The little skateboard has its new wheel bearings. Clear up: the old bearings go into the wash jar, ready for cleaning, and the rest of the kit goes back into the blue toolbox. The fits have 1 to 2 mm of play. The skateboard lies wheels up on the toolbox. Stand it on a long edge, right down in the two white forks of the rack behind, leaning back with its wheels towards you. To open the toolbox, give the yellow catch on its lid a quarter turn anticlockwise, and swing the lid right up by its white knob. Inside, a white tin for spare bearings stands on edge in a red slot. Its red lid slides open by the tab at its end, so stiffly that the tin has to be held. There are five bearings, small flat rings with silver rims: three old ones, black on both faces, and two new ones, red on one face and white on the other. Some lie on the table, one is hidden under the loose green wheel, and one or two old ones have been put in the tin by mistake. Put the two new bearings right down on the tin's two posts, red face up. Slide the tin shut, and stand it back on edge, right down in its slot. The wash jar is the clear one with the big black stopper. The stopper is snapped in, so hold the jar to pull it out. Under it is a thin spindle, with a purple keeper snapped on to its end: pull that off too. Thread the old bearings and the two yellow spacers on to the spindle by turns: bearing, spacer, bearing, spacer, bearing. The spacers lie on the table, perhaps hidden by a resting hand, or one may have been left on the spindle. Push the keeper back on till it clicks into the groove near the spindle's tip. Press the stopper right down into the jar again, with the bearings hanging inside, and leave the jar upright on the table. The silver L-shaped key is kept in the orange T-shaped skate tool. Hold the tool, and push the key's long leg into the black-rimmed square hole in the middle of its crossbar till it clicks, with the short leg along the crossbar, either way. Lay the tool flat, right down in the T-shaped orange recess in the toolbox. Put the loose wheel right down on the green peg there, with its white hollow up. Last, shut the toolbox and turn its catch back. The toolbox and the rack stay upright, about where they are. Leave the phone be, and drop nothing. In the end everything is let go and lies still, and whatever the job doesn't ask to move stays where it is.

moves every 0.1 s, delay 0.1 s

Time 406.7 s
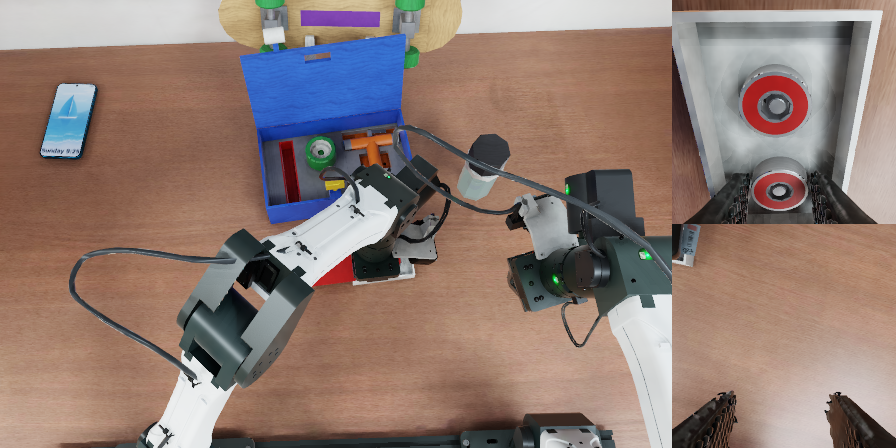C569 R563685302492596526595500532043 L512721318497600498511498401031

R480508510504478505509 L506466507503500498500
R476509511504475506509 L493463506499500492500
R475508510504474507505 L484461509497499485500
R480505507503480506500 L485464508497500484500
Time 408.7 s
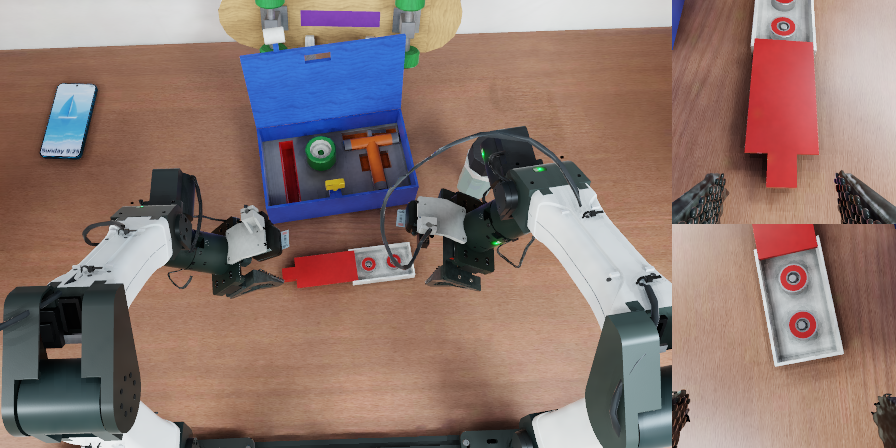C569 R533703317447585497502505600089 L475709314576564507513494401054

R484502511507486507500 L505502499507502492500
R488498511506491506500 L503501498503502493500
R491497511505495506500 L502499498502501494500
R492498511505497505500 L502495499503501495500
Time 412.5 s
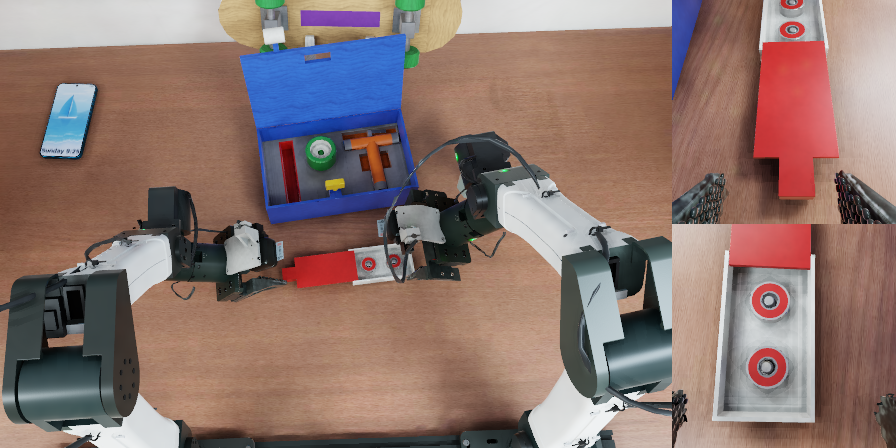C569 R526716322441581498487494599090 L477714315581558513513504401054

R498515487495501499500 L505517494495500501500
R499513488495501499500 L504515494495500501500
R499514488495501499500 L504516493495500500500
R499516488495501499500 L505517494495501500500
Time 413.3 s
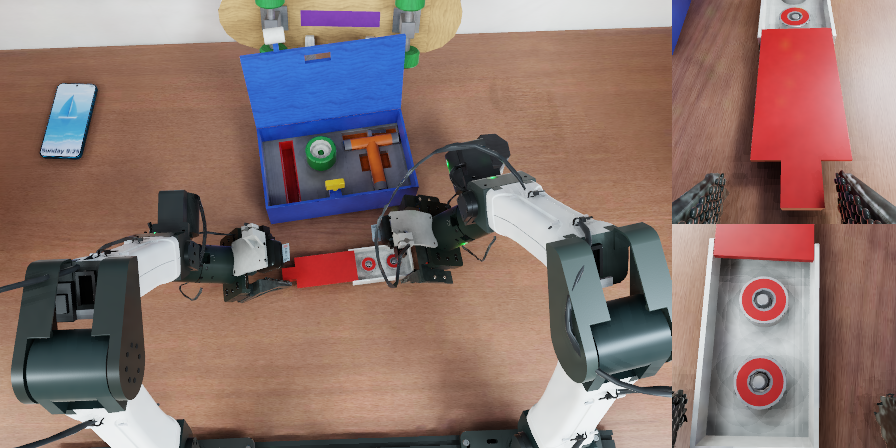C569 R525721322441581496487495599090 L478718316581558513513504401054

R502508489496501499500 L503510493495501501500
R502507489496501499500 L502510493496501500500
R502507489496501499500 L502510493496501500500
R502507488496501499500 L502508494496500500500
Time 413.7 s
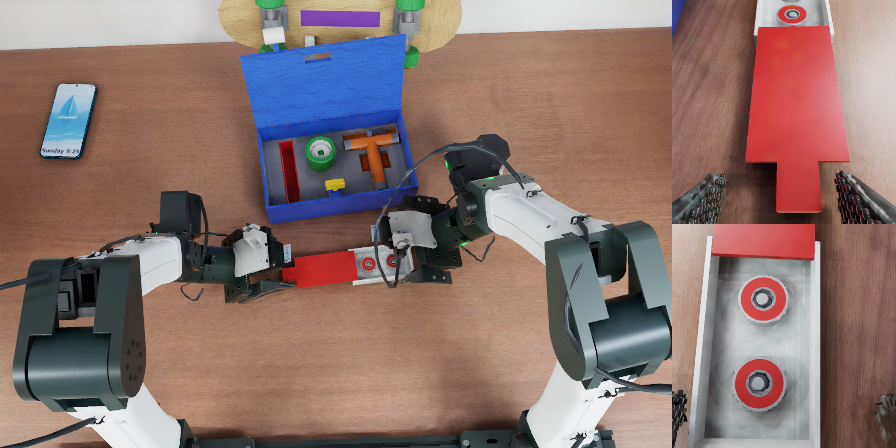C569 R525722322442581496487495599090 L479720315581558511513502401054

R501505491496501499500 L502505496
R500502495 L501503498
R500501498
R500501498
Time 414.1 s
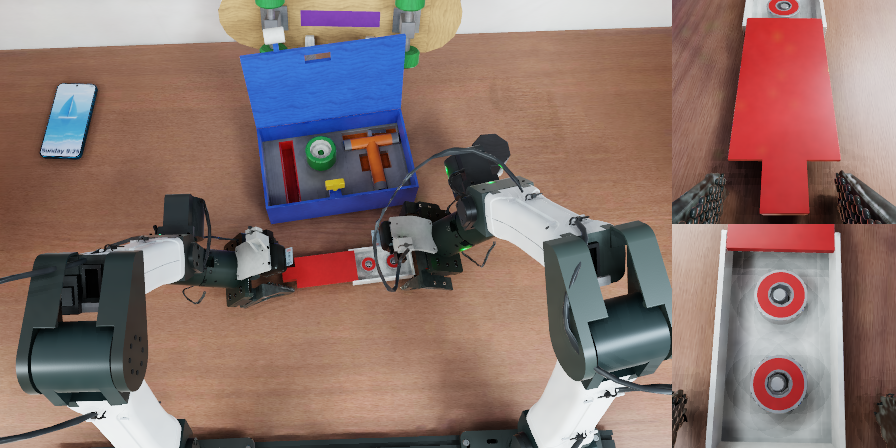C569 R525723320442581495488498599090 L479721314581558510512499401054

R500501498
R500501498
hold
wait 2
R501500500500500500460 L500500500500500500460
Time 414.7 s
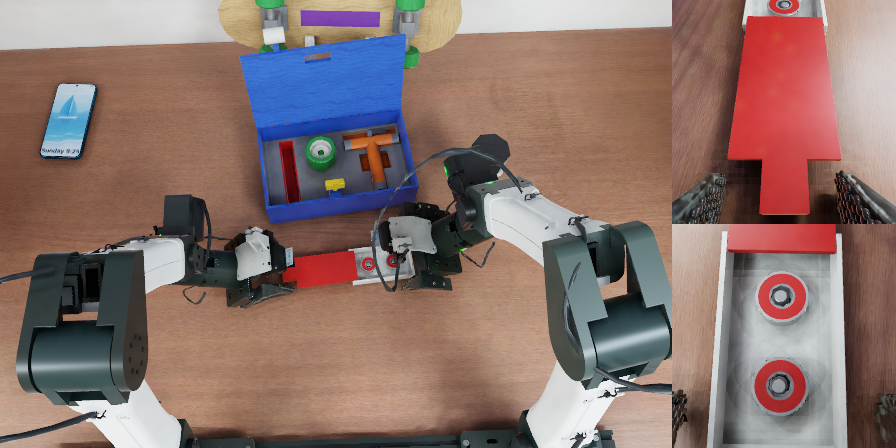C569 R525723320442581494488498599090 L479721314581558510513499401054

R501500500500500500460 L500500500500500500460
R501500500500500500460 L500500500500500500467
R501500500500500500460 L500500500500500501481
R501500500500500500460 L500500500500500501481
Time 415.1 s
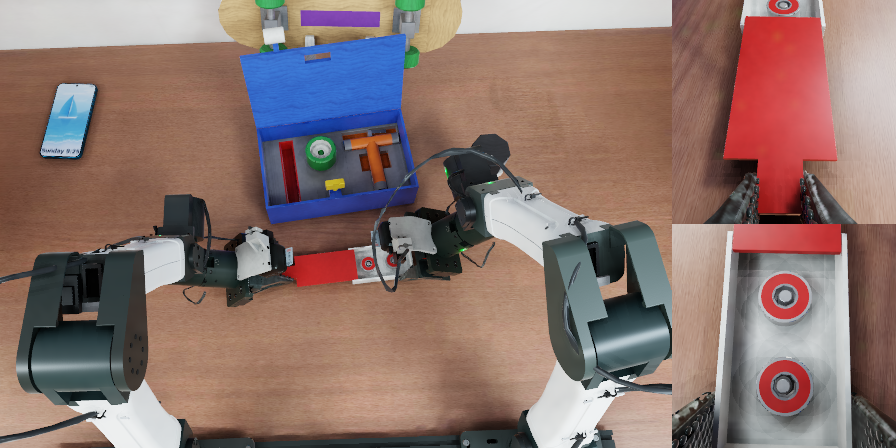C569 R525723320442581494488498599057 L479721314581558510513500401020

R501500500501500500460 L499500500500500501481
hold
R501500499
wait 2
L510500502
L520500503
L528500504
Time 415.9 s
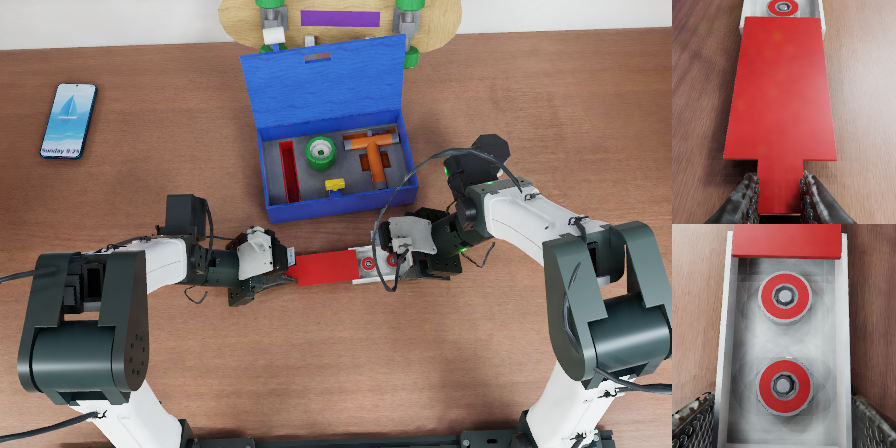C569 R525723319442581494488499599057 L482721315581558510512500401020

L529500504
L529500504
L527500504
L519500504499498501490
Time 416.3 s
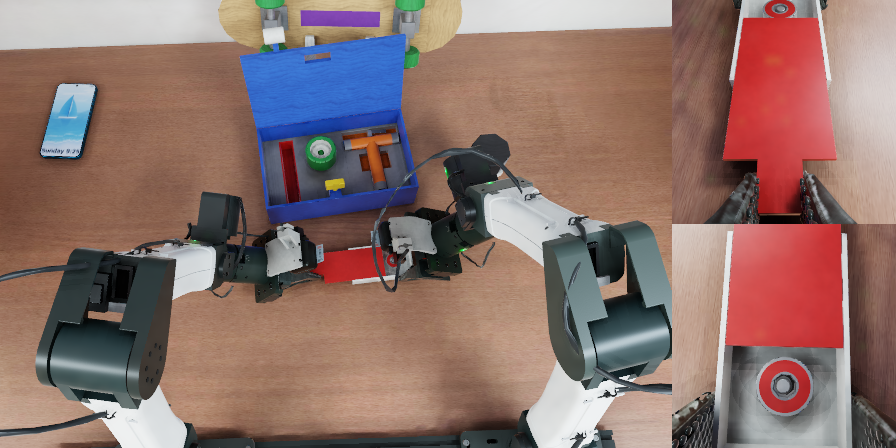C569 R525723319442581494488499599057 L493721316581558509511500401020

L516501504
L514501504
L511501504
L509501504
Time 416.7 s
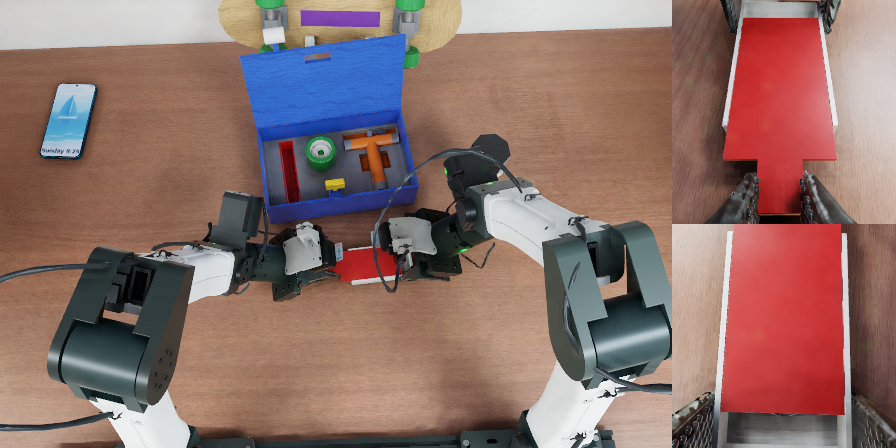C569 R524723319441581494488499599057 L498721316581559509511500401020

L509501504
L509501505
R502501501 L509501505
R502501501 L509501505
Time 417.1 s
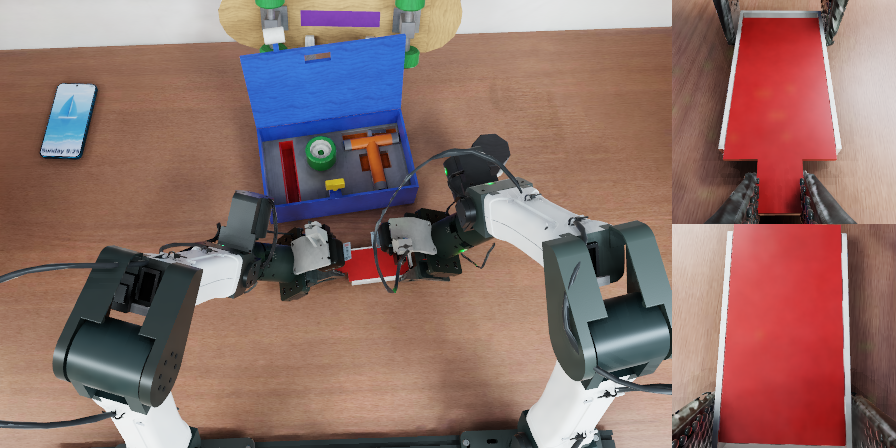C569 R524723319441581494487498599057 L501721316580559510512501401020

R502501501 L510501505
R502501501 L507501505
R502501501 L507501505
L507501505
L507501505
L507501505
L507501505
L507501505
L507501505
L507501505
L507501505500499500519
L507501505500499500519
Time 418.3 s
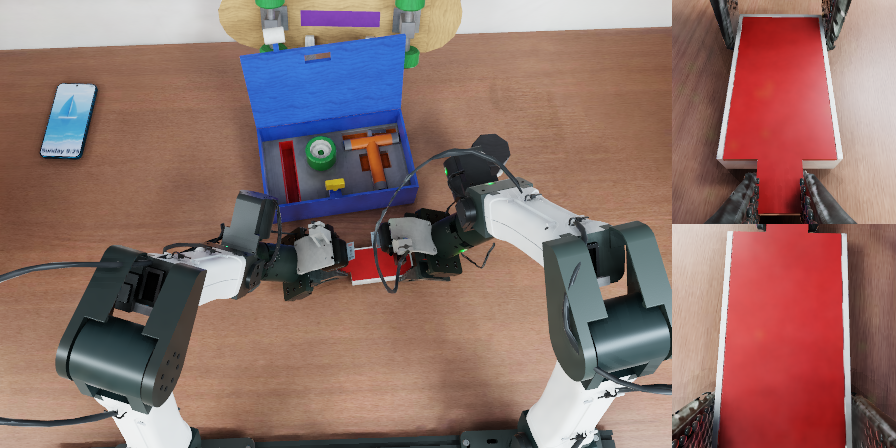C569 R525723319441581494487498599057 L502721317580559510512501401022

L506501504500500500516
L502498506
L502497506
L502497506
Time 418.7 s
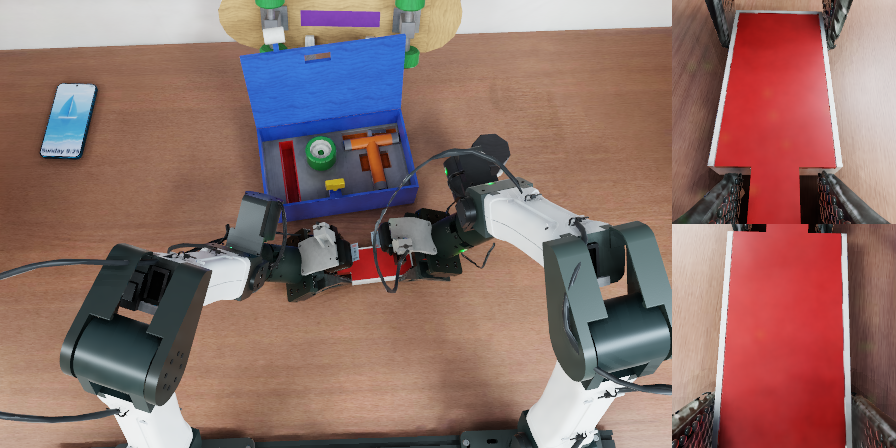C569 R525723319442581494488499599057 L503722316580560510512500401038

L490490504
L477484502
L469474501501499498500
L466464504505497497500
L471458506508498495500
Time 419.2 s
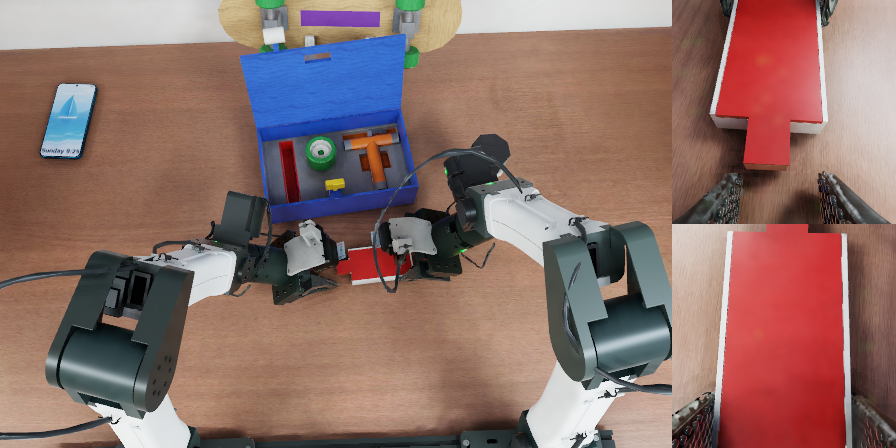C569 R525723319442581494488499599057 L494719314577563508517492402038

R499496507502500500490 L486451508507493493500
R498492514504500500490 L498448510504488492500
R498491515505500500490 L503458506501489493500
R497479514504501501490 L501477500497492495500
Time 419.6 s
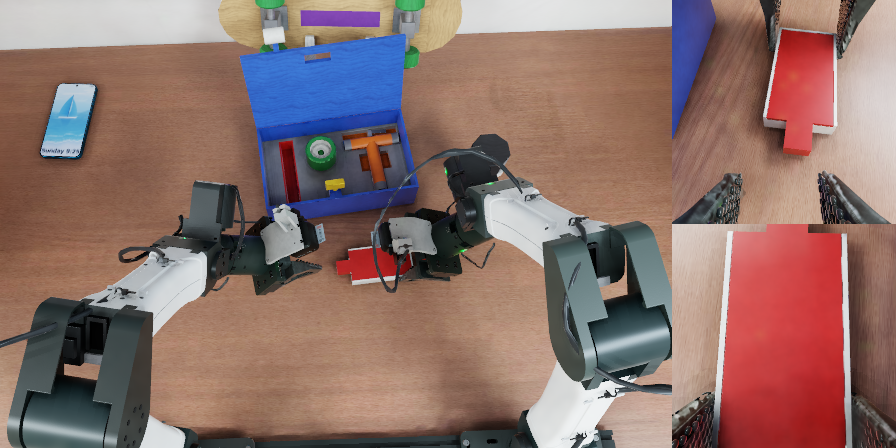C569 R525723319442581494488499599057 L491704319579558521527498404038

R497467513503501501490 L500493496496497497500
R495452515502505505490 L500498495
R491440520503508509490 L500497495
R489434522503510512490 L500497496
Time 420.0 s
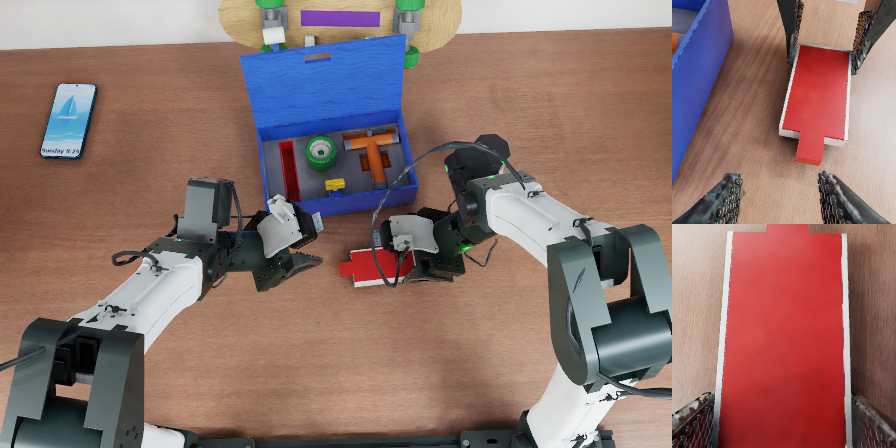C569 R525717318443582491491505599057 L491703319579558521530494405038

R486438520500514516490 L500497496
R487444519497517518490 L500497496
R487448517494520520490 L500497496
R487447516493520521490 L500496498
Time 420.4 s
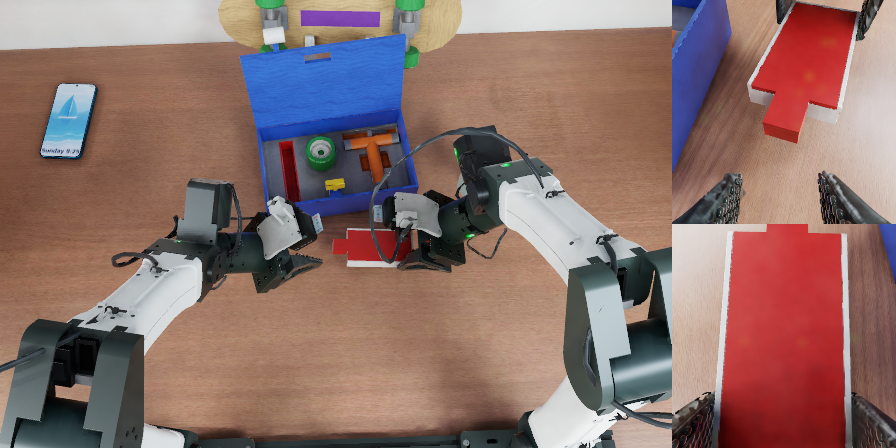C569 R523706320434575495505511599057 L491703318579558521530494405038

R486448515492520522490 L500497499
R487452512491520522490
R488459508489520522490
R490464505487520521490
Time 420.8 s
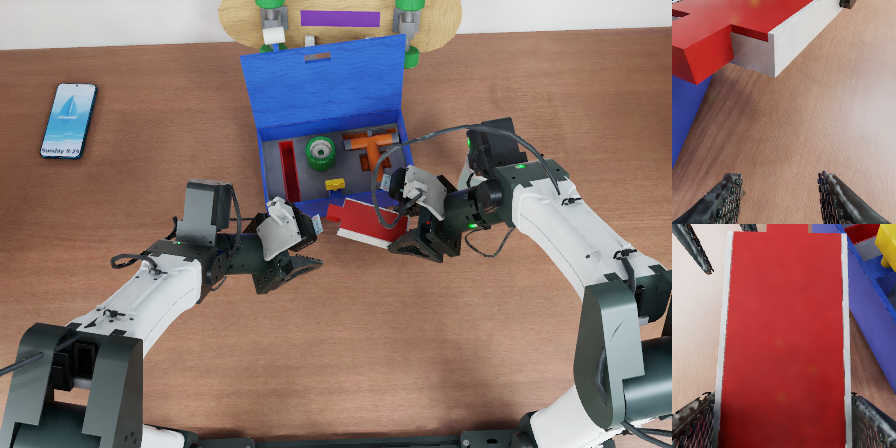C569 R519698324423564505523519595057 L491703318580557520529493405038

R490467504486520521490
R491468504485520522490
R492471503484519522490
R493473502483519521490
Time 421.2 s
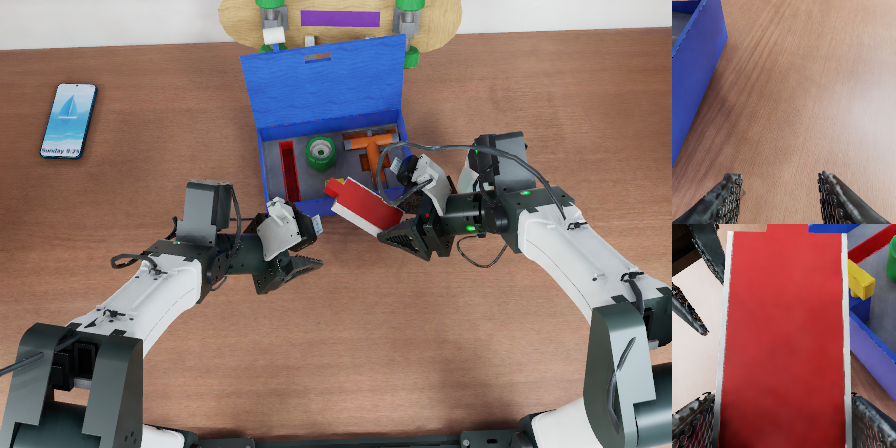C569 R516694326415550517537533587057 L491703317580557520529493405038

R493477501482518521490
R493479501481518520490
R492483500481517520490 L503492503498492498500
R492486501481517520490 L505484506496484497500
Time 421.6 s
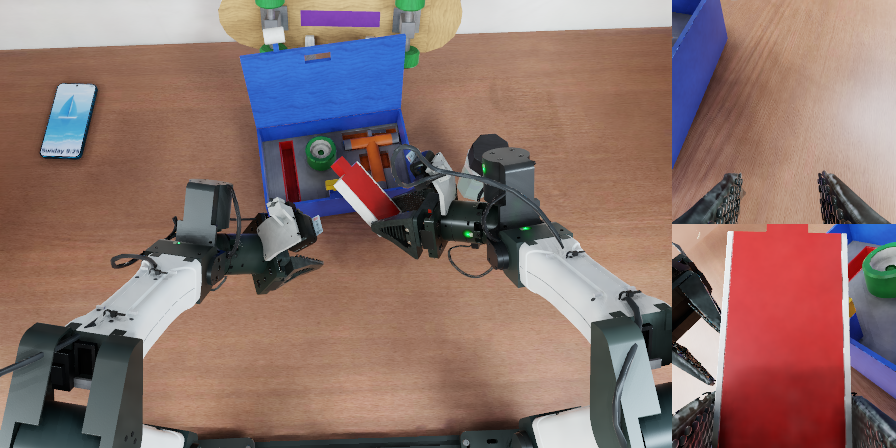C569 R515692328412537530546550573057 L491702318580556522529495405038

R492490501481517519490 L506479508492478496500
R493493503480518518490 L506481508487474495500
R494502505480519517490 L504486509485471495500
R494510508479519517490 L503488511484470495500
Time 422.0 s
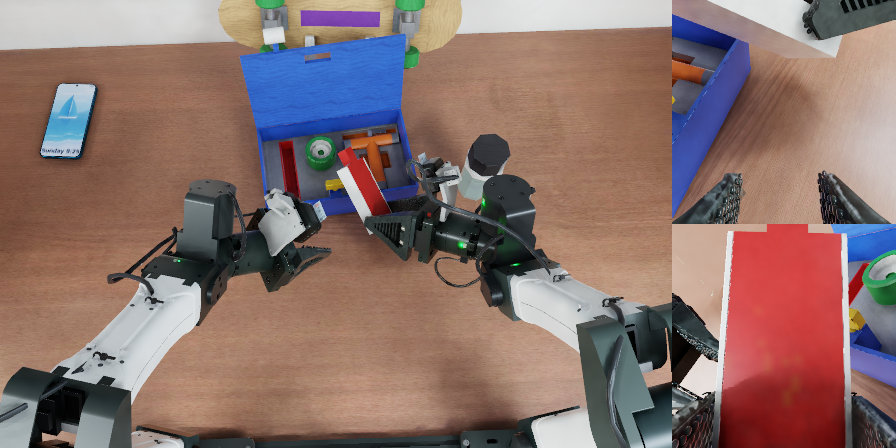C569 R512690328412523541545567559057 L494693319578552535546490412038

R496517509480517514490 L502488513485469495500
R498518510483516512490 L501487514486468495500
R500508510490511508490 L500488515486467495505
R501501509494507504490 L499488516487467495505
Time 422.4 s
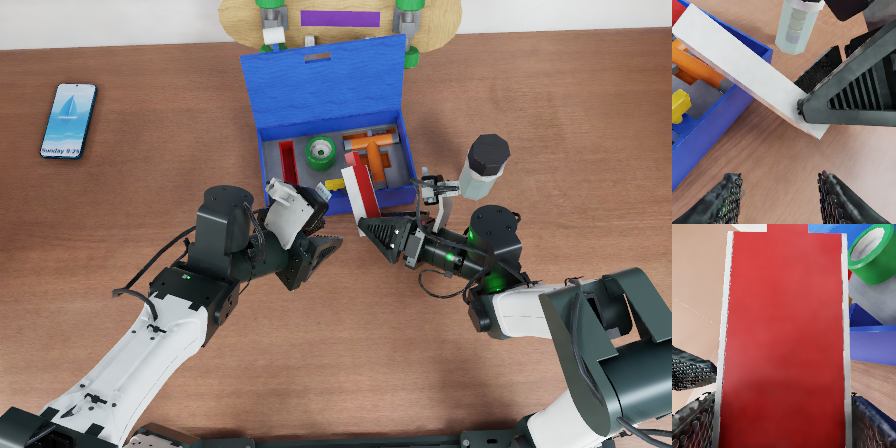C569 R510697328415521549543581540057 L498687320571553546565477427040

R500494509499504502490 L499490519488467495500
R499491508502502501490 L499487521491466494500
R498491507503502501490 L500483524493466494500
R498490507504501501490 L499480524493466494500
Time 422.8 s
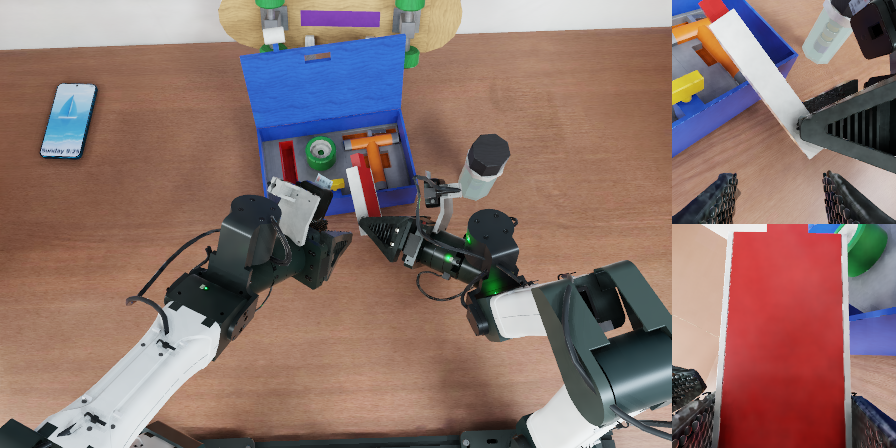C569 R511698328417522551543583535057 L500687321560558556579466449043

R498490506504501501490 L499477524494465493500
R499490506504500501490 L499476524495465493500
R498491505504500501490 L499479523494465493500
R498491505503500501490 L499481523494465494500
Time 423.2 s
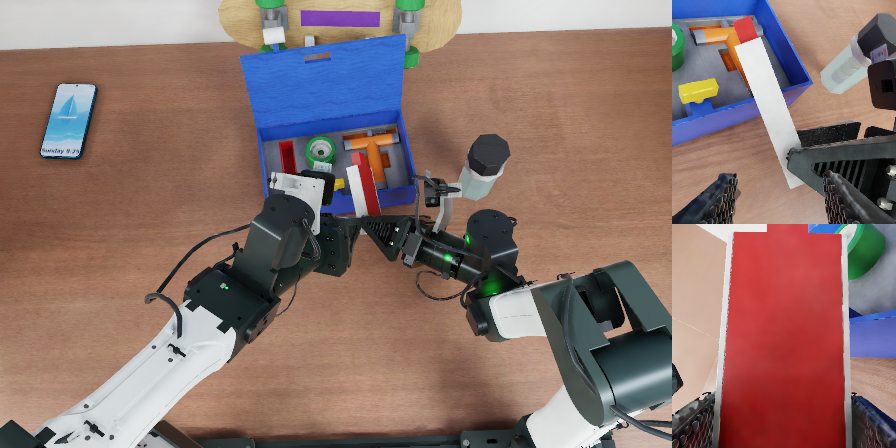C569 R511697329417521552543583536057 L502682324547561564588459475043

R499494503 L500488526496470494500
R500497501 L501493528499475495500
R500498500 L499497524500480497500
R500498500 L500499521501486498500
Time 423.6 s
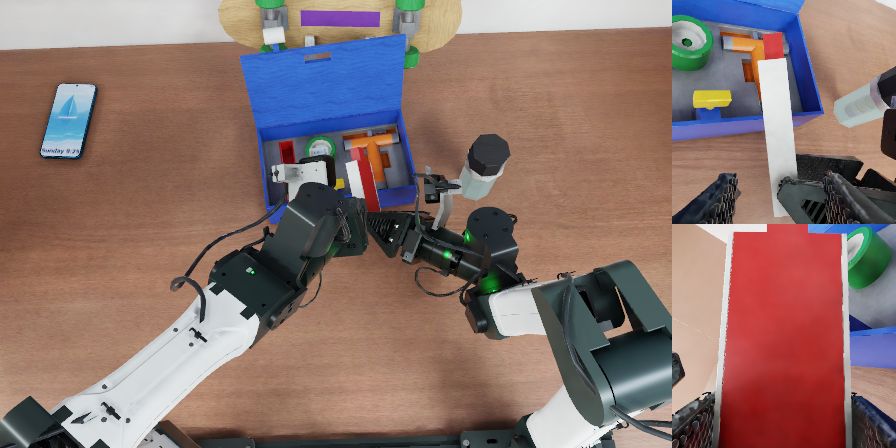C569 R510696330417520552543583537057 L503682329535564569589455496043

R500498500 L500497519502490499500
R500498500 L501498518503492499500
R500498500 L502497518503493499500
R500498500 L501497519503494500500
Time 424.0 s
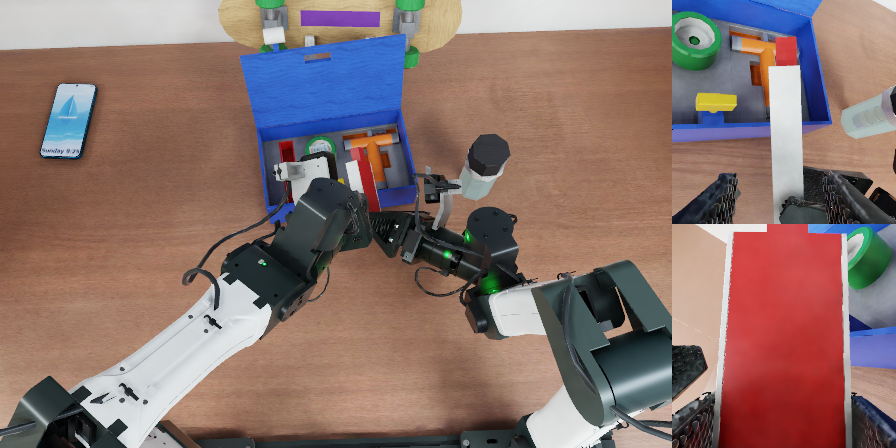C569 R510696330417520552543583537057 L504684331533564569589455500043

L501497519503494500500
L501495517504494499500
L500493515504494499500
L499493513503494500500
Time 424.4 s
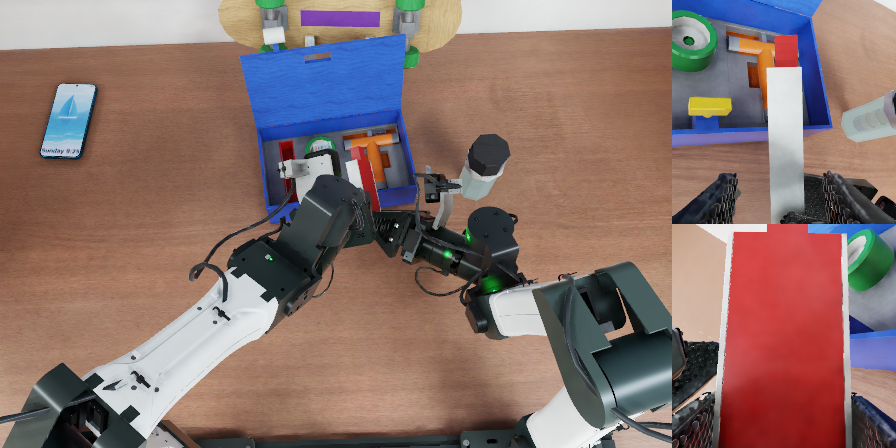C569 R510696330417520552543582537057 L505684333533564570589454500043

L499494512503494500500
L499494513503494500500
L498494512503494500500
L498495510503495500500
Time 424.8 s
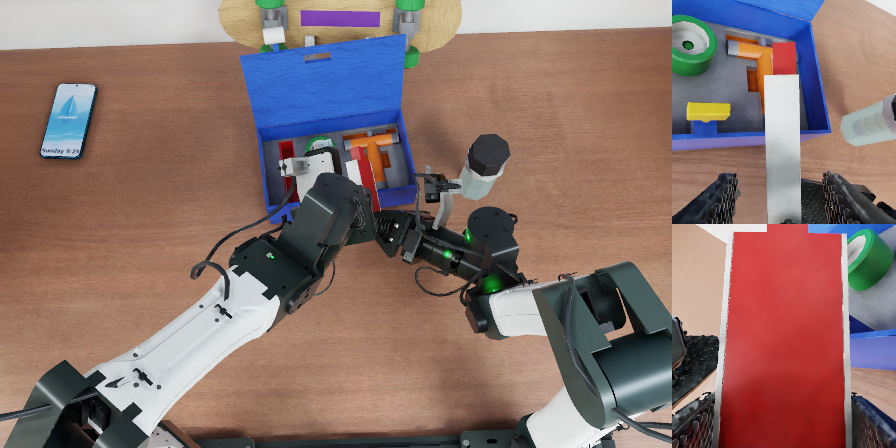C569 R510696330417520552543582537057 L505684334531563571589454502043

L498495507502497500500
L499497504
hold
hold
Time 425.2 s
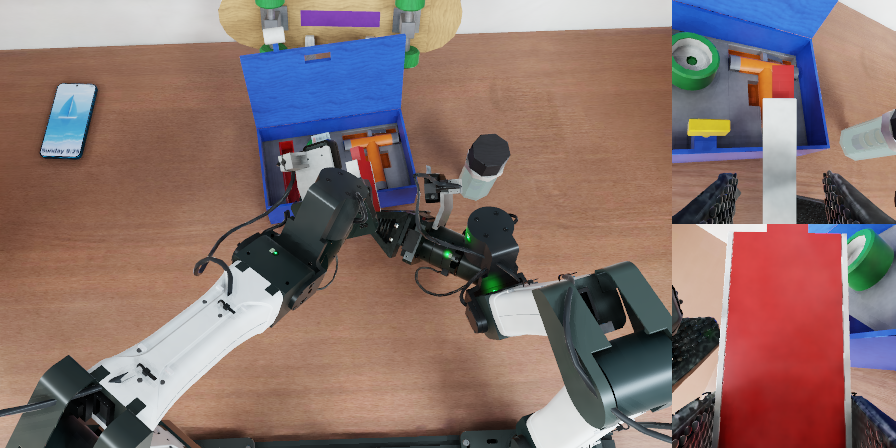C569 R510696330417520552543582537057 L505683336529562573589454503043

hold
hold
L502504504
L503507509
L502506508
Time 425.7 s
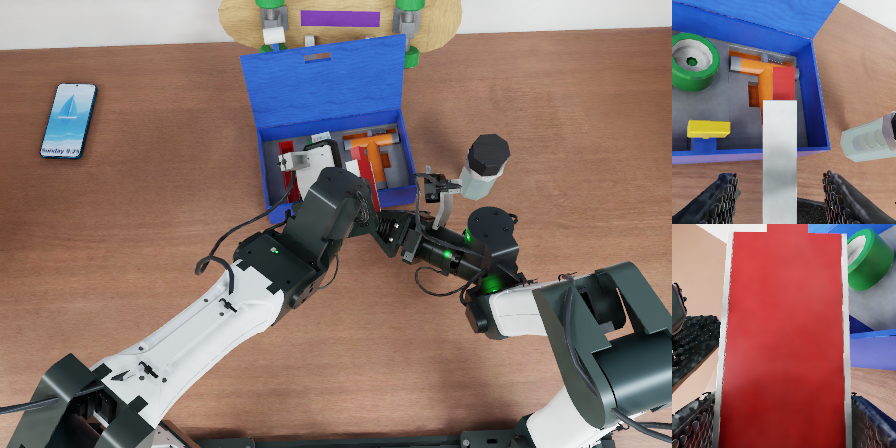C569 R510696330417520552543582537057 L506684337529562573589454503043

L501506508
L502503508
L503504508
L502504505
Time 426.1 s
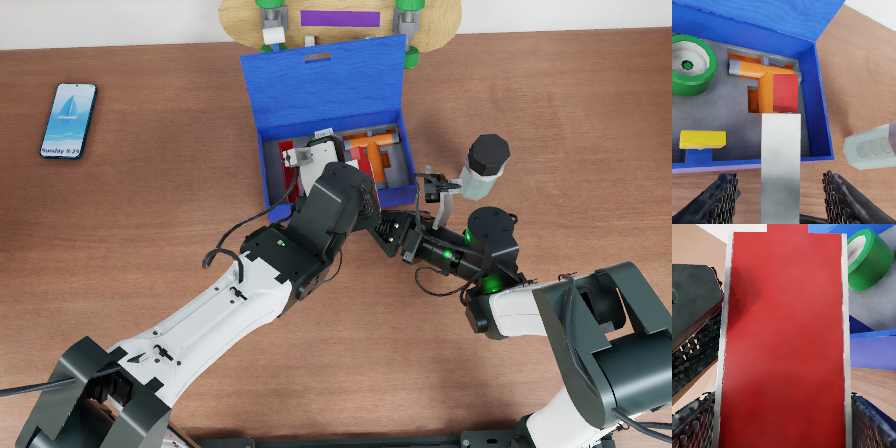C569 R510696330417520552543582537057 L506686340528562573589454504043

L502504505
L502504506
L503504507
L502504505
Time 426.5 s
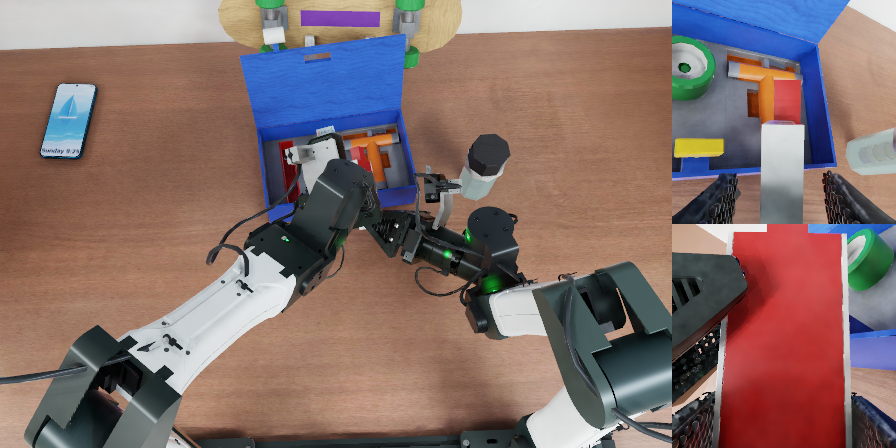C569 R510696330417520552543582537057 L506687341528562573589454505043

L502502503500503501500
L502501501500503500500
L502500501500503500500
L502500500500503500500
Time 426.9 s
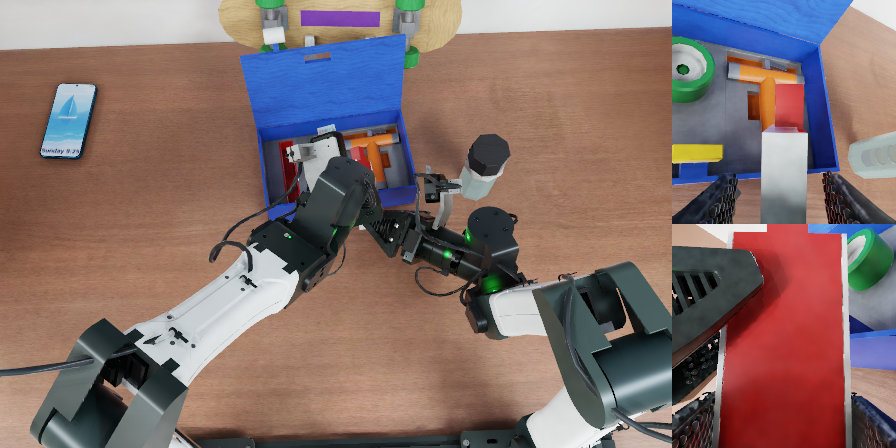C569 R510696330417520552543582537057 L507688342528562573589455505043

L501500500500503500500
L501501500500503500500
hold
L501501499500502501460
L501501499500501501460
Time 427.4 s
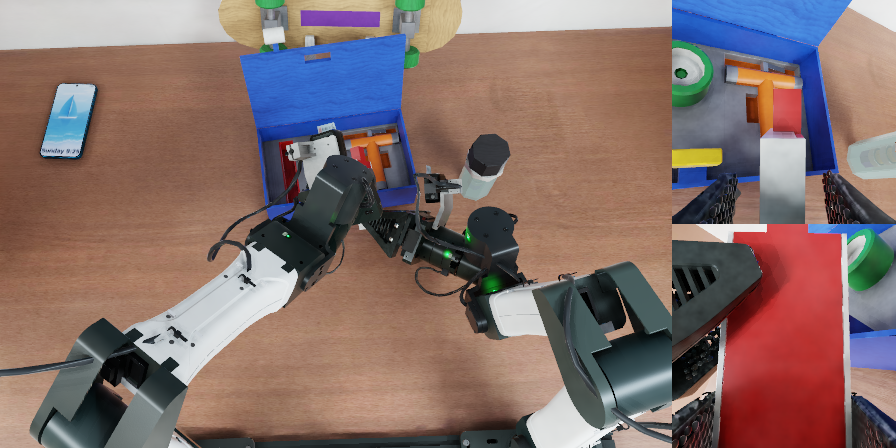C569 R510696330417520552543582537057 L507687342529562573589455504031

L500501499500501500482
L500501499500500500484
L500502499500500501483
L500502499500500501483
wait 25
R500500500500500500520
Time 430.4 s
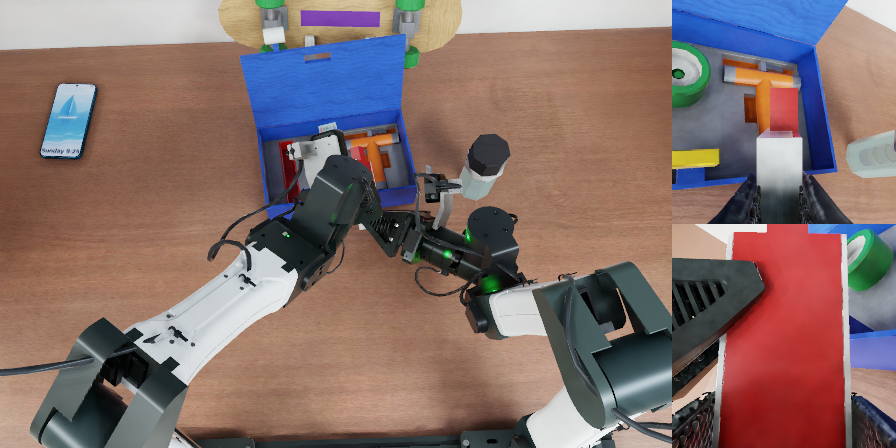C569 R510696330417520552543582537057 L507687343529562573589455503018

R500500500501500500520
R500500500500500500517
L500495501
L501492502500499497490
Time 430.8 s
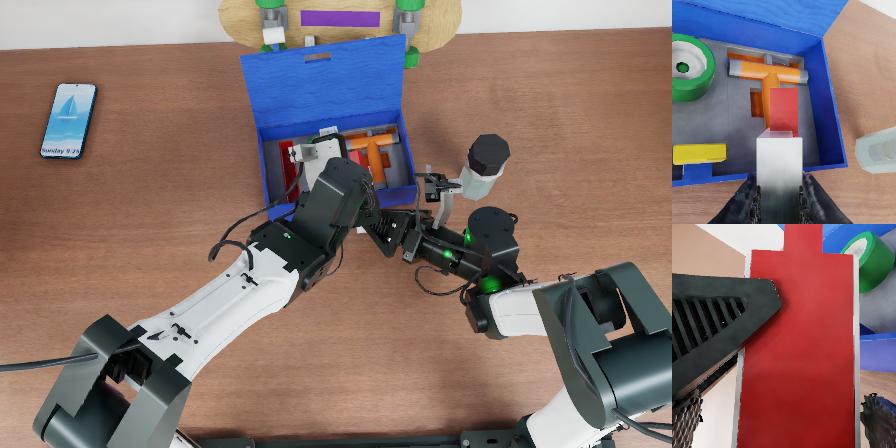C569 R510696330417519552543582537076 L507690342528563572590457502018

L501493501
R511499494 L502492501
R521496488 L502492501501500497490
R530488484500499496495 L502490502
R535483483499498492495 L502488501
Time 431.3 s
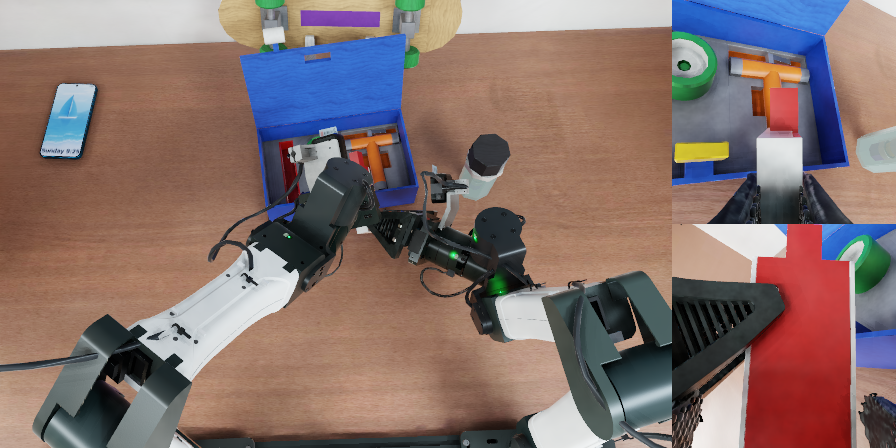C569 R515694329418522553544583534074 L506690342528564572590457503018

R532479484501497491500 L502487502
R533478488503496487492 L498474506500499499490
R535478494503495483492 L494461510499499501490
R525479500507495487500 L497457513
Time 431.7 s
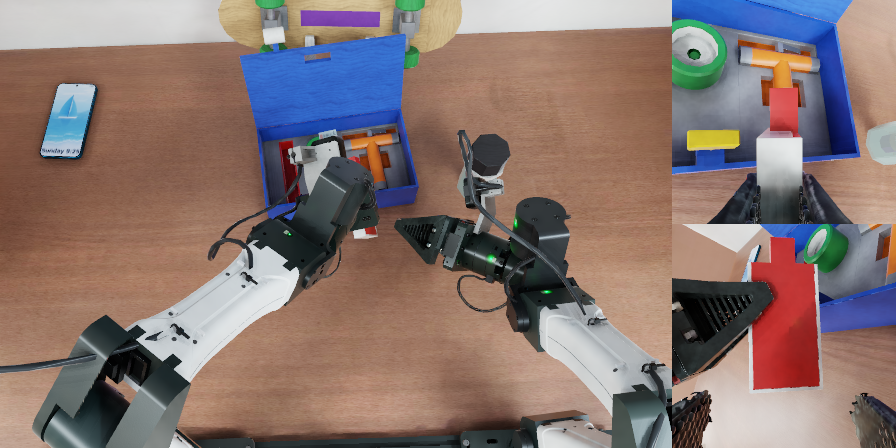C569 R527690323422539549555580523064 L505690340525570567592462506018

R524480503511493486491 L490454521502499502490
R528489499505494484491 L480460523496500507490
R527491500505495485500 L480465525497501507490
R530487503507494484492 L479477530495501510490
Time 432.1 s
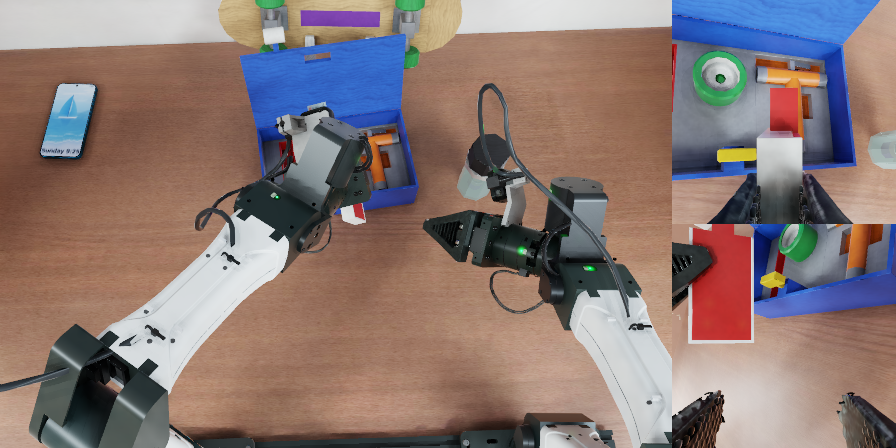C569 R536685322427550546565572525055 L499677346519574565594467511018

R535490502504495481492 L476493528490502514490
R528495504505496485500 L483498524494503511490
R519506507506496488500 L482504526495503510490
R513518503502497492500 L479510524493503512490
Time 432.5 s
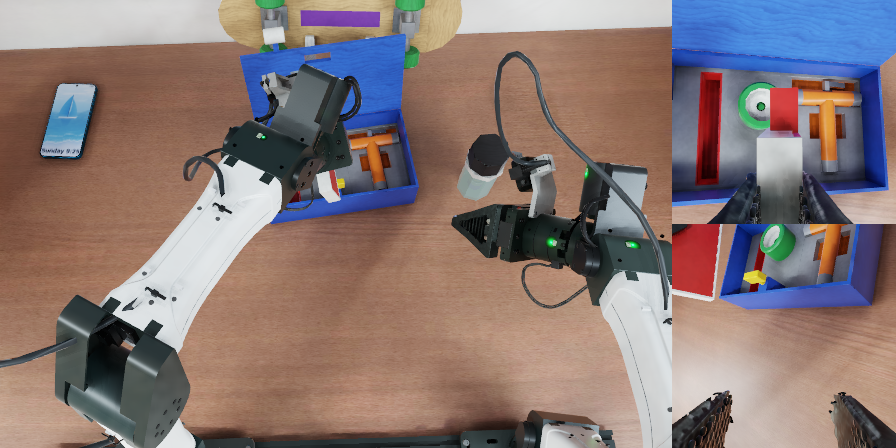C569 R544681322433559545573561531048 L492677352509583555597481513018

R511521501499499494500 L479512524493502511490
R508523500498500497500 L480522522494502511490
R506527499497500498500 L481526521495502510490
R504532497495500500500 L481529520495501510490
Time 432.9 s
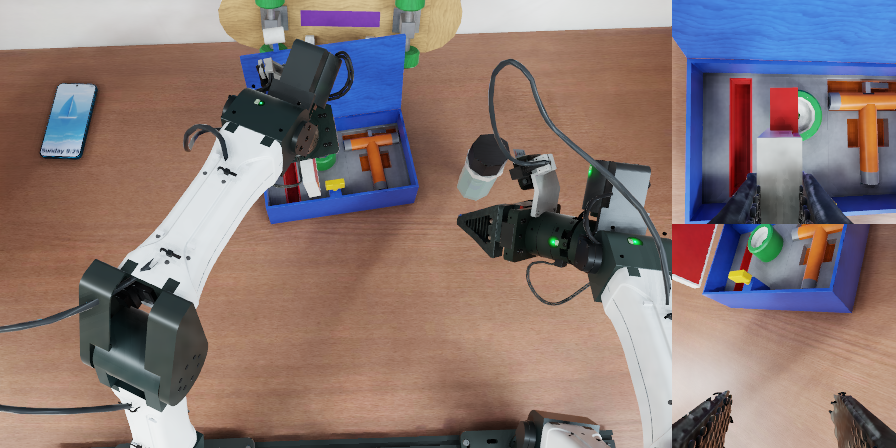C569 R545683323435560547576555534048 L486684357502589546599491513018

R504529495494501500500 L483522515497500509490
R503523494494501500500 L487518512499500507490
R503518495494501501500 L491515510501501505490
R503516495495501501500 L492517510501500505490
